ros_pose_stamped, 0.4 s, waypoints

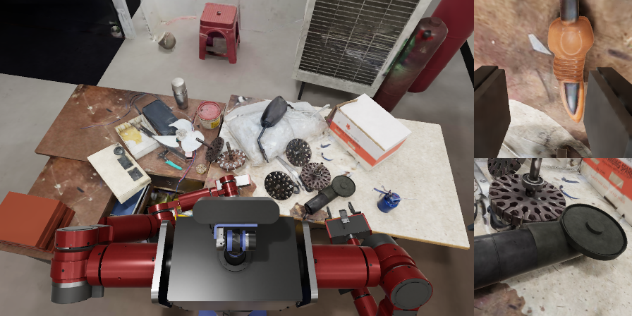R 286 -432 159, 92 0 -38, 12 -95 29, 78. L 446 -13 45, 36 -15 -92, -12 97 -21, 34. Camera -141 4 1255, 52 -1 -85, 0 -100 1
right_pose: {position: {x: 0.2857, y: -0.4318, z: 0.1587}, orientation: {x: 0.821, y: 0.132, z: 0.548, w: 0.089}}
right_gripper: {position: 0.0778}
left_pose: {position: {x: 0.4460, y: -0.0130, z: 0.0447}, orientation: {x: -0.077, y: 0.976, z: -0.093, w: 0.179}}
left_gripper: {position: 0.0344}

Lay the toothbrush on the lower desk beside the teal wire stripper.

left_pose: {position: {x: 0.4448, y: -0.0079, z: 0.0401}, orientation: {x: -0.042, y: 0.970, z: -0.038, w: 0.235}}
left_gripper: {position: 0.0353}
